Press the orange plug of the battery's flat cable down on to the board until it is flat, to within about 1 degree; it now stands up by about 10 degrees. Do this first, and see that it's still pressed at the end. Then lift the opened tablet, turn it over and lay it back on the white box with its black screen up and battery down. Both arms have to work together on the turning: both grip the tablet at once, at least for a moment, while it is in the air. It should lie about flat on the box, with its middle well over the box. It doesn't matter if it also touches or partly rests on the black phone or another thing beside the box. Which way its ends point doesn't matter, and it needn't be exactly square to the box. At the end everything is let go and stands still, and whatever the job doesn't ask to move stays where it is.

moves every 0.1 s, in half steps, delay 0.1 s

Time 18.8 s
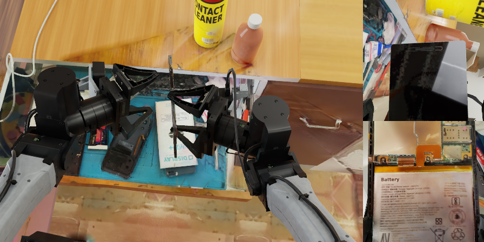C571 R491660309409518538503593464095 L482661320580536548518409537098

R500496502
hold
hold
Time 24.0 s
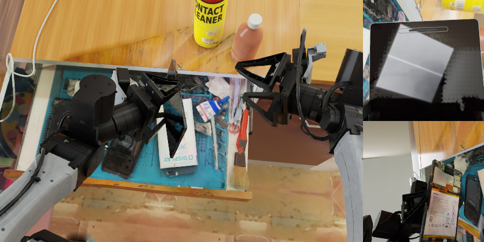C571 R525648319416533543530595487098 L492668319571550549536414536095

R498558447467496492500 L500486502514510548490
R494552453466498498500 L500494504514508550490
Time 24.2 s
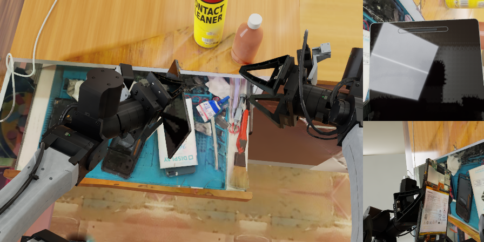C571 R526649318416535541533594487098 L492668318567556548545417533095

R495548461468500500500 L497502506512508550490
R494544463468502500500 L497508508512508552490
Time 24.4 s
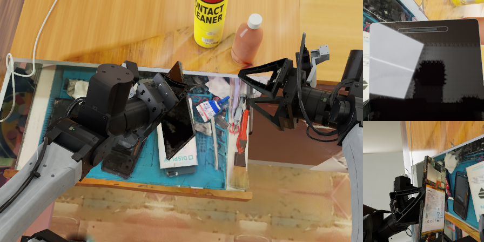C571 R526649317416536540534593487098 L492669318561564547557424530095

R496544467468502500500 L495506511512506550490
R496540469469502502500 L496506514512506550490
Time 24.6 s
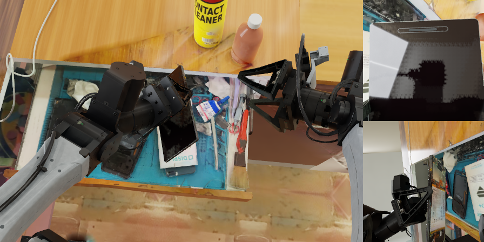C571 R526651316417538540535592484098 L492673317551574544571435527095

R495534471473502503500 L496508514514506550490
R495524477479500504500 L498512516514506550490
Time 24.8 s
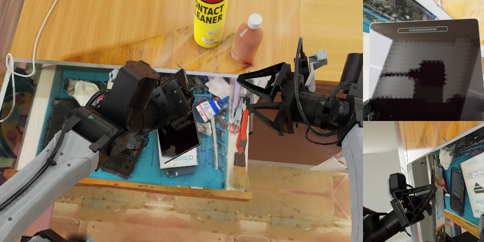C571 R526653314417540538535591479098 L492675317542580543580445524095

R496514485485500504500 L496514516514506550490
R497504492492500503500 L496518518514504548490
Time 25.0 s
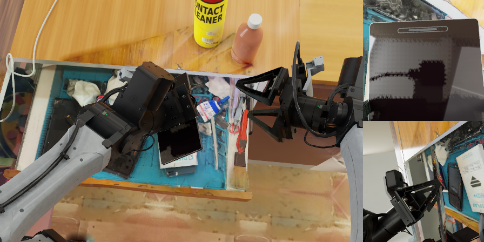C571 R525655313417541537534591476098 L492678317535584542586454521095

L496520520516504548490
L496524520516504548490
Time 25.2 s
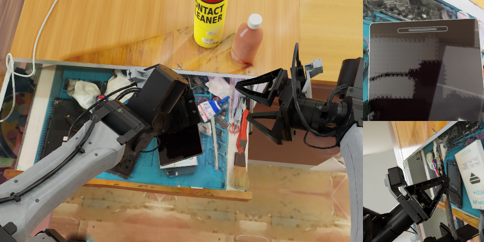C571 R525655312416542536534590473098 L492682316525587542592466518095

L495526522516502548490
L495530522518502551490
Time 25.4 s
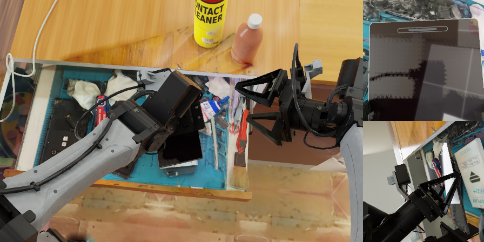C571 R525655312416542535534590473098 L492686316514590542596478514095

L495532522518502549490
L495514522516500534490
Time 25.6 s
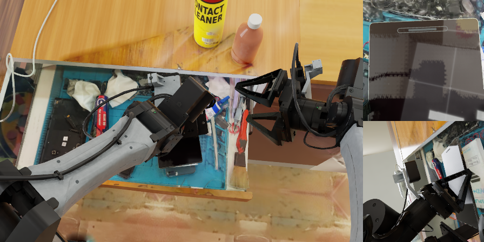C571 R525655312416542535534590473098 L492691316504590543599491511095

L493508521516496520490
L495502524515494506490
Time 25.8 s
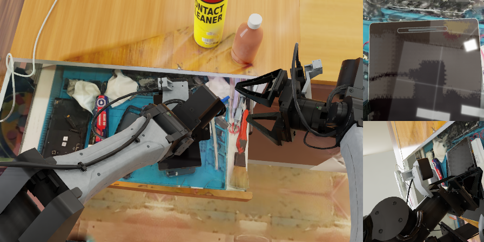C571 R525655312416542535534590473098 L492696316495590543600502508095

L499504524516494502490
L500512518512494499490
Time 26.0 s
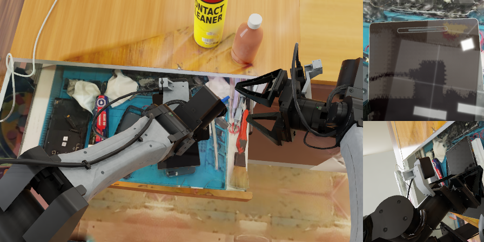C571 R525655312416542535534590473098 L492696317494589545600502509095

L496518514510494501490
L495516509508494501490
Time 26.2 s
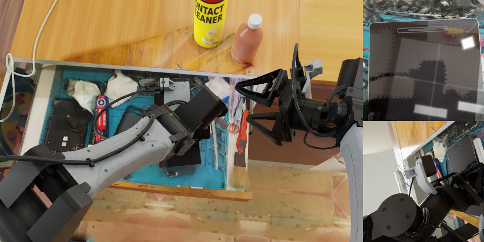C571 R525655312416542535534590473098 L492697318495589546600502509095

L495506511510494501490
L497504512510494499490
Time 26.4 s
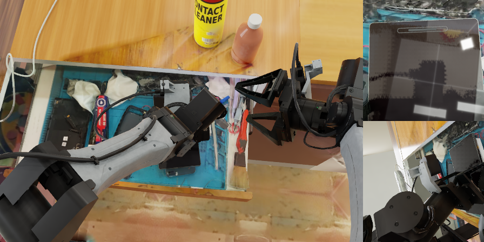C571 R525655312416542535534590473098 L492699317494589545600502509095

L497504512510494499490
L495510509508494501490
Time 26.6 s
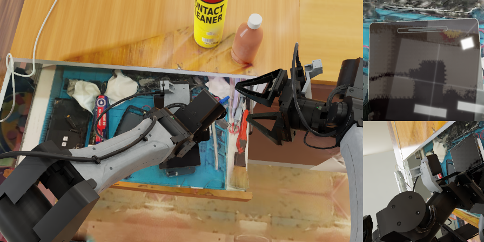C571 R525655312416542535534590473098 L492700318495589546600502509095

L495508509508494501490
L493504507508494501490
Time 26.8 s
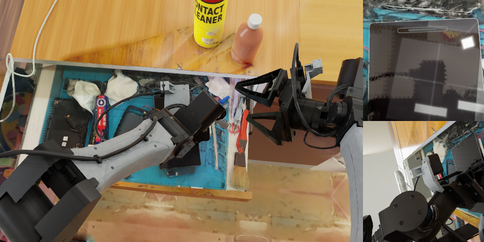C571 R525655312416542535534590473098 L492701318495588546600501509095

L493502507508494501490
L493502507506494501490
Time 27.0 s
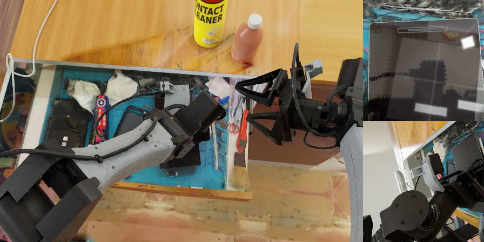C571 R525655312416542535534590473098 L493701318495588547600501509095

L493502507506494501490
L493502505506494501490
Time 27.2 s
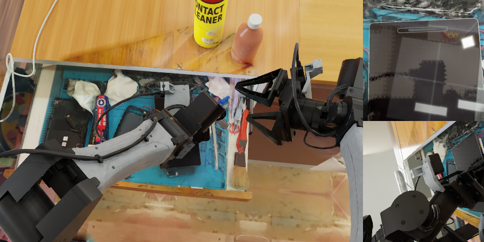C571 R525655312416542535534590473098 L493701318495588547600501509095

L493500505506494503490
L494500503504494502490
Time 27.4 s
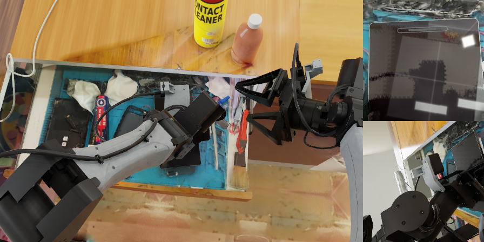C571 R525655312416542535534590473098 L493701318495588548600501509095

L494500503
L496500501
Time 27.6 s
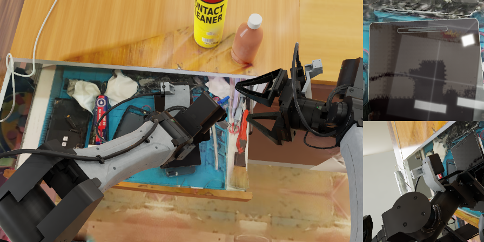C571 R525655312416542535534590473098 L493701319494587549600501510095

hold
hold
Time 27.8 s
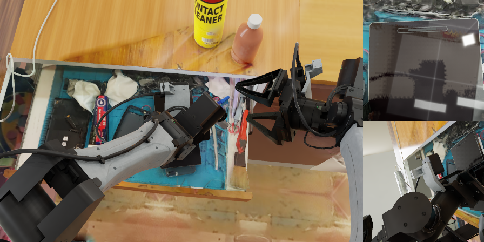C571 R525655312416542535534590473098 L492701319494587549599501510095

hold
hold
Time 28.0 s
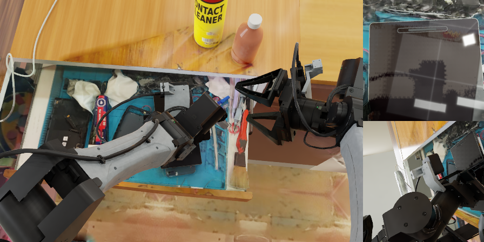C571 R525655312416542535534590473098 L492701319494587549599501511095

L498504498
L498508498
L498508498
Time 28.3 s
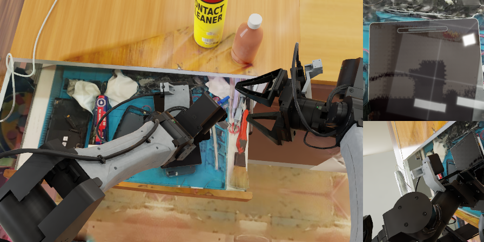C571 R525655312416542535534590473098 L492701319493587550599501511095

L498508498
L498506498498502500514
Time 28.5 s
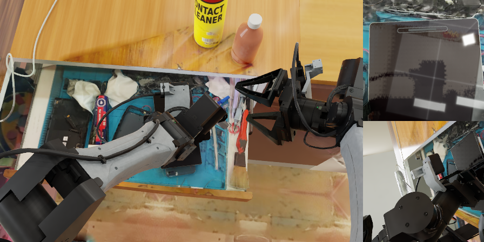C571 R525655312416542535534590473098 L492701319493586550599502511095

L498506498
L498506498
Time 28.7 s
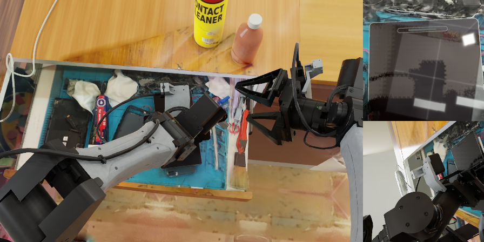C571 R525655312416542535533590473098 L492701319493586550599502511096

L498508498
L500506498
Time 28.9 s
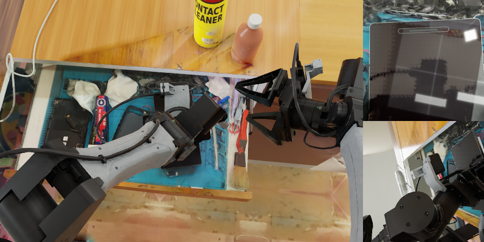C571 R525655312416542535533590473098 L492702319492586550599502511098

L500504498
L500498498
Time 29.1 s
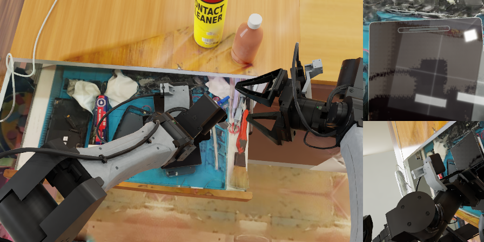C571 R525655312416542535533590473098 L492702319493586550599502511098

L500492496
L500478496
L500464496
L502432498
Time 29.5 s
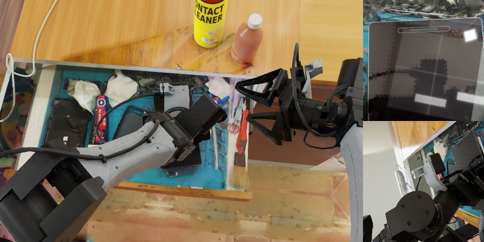C571 R525655312416542535533590473098 L492702319493586550599502511098

L502400498
L504372500
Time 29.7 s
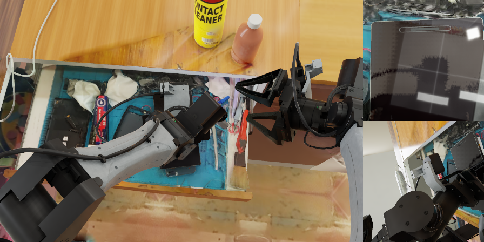C571 R525655312416542535533590473098 L492700319492587549599503511098

L504362502
L500400498
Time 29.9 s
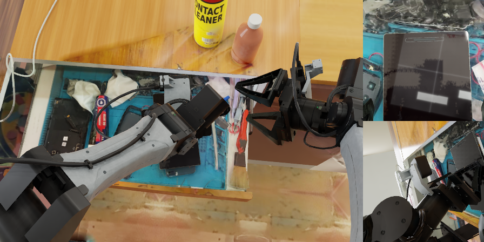C571 R525655312416542535533590473098 L492691319492587549599503511098

L495442491
L494472487
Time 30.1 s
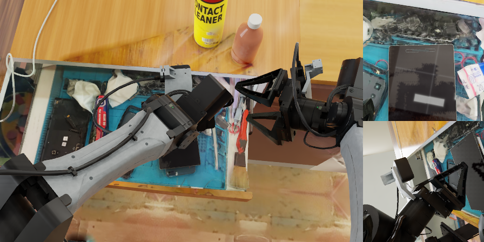C571 R525655312416542535533590473098 L493685320493586550599501511098

L497476492
L502474496
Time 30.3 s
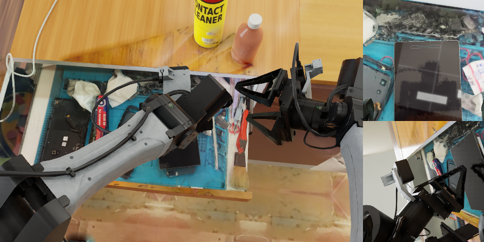C571 R525655312416542535533590473098 L492685319491587548599504511098

L506472499
L508472501503502494500
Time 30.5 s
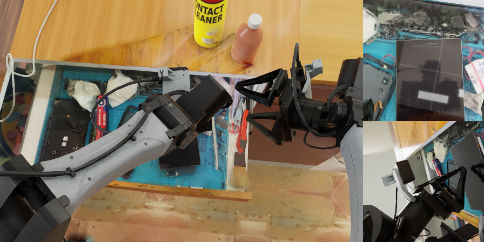C571 R525655312416542535533590473098 L491685319491587548599504511098

L510474503503500494500
L508484503
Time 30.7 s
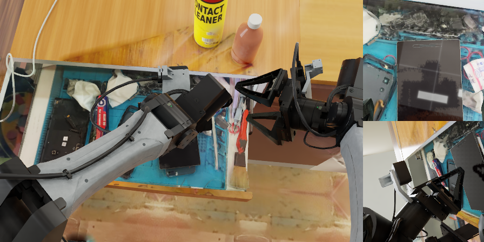C571 R525655312416542535533590473098 L492683319492587548599503511098

L504496500
hold
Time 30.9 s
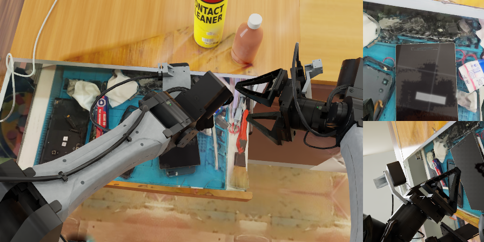C571 R525655312416542535533590473098 L492681319493587549599502511098

hold
hold
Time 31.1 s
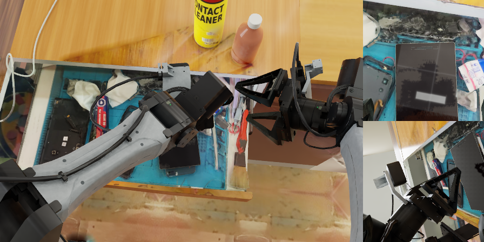C571 R525655312416542535533590473098 L492681319493587549599502511098

hold
hold
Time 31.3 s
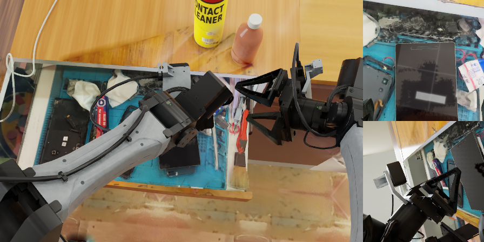C571 R525655312416542535533590473098 L492681319493587549599502511098

hold
hold
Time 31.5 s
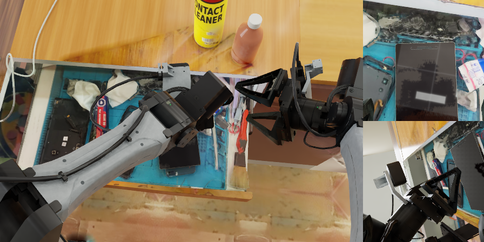C571 R525655312416542535533590473098 L492681319493587549599502511098

hold
hold
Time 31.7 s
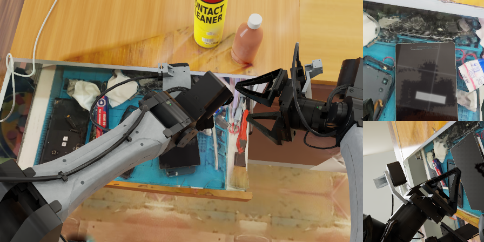C571 R525655312416542535533590473098 L492681319493587549599502511098

hold
hold
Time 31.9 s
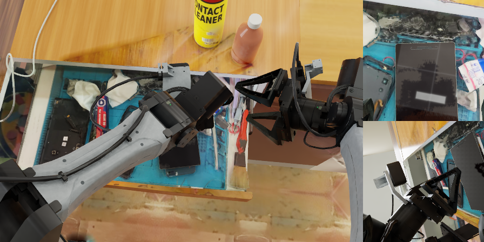C571 R525655312416542535533590473098 L492681319493587549599502511098

hold
hold
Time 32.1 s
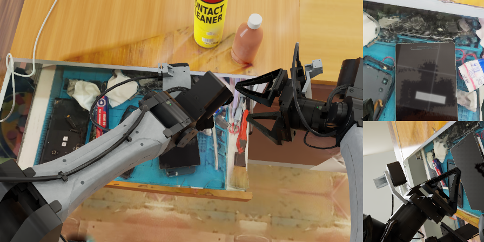C571 R525655312416542535533590473098 L492681319493587549599502511098

done
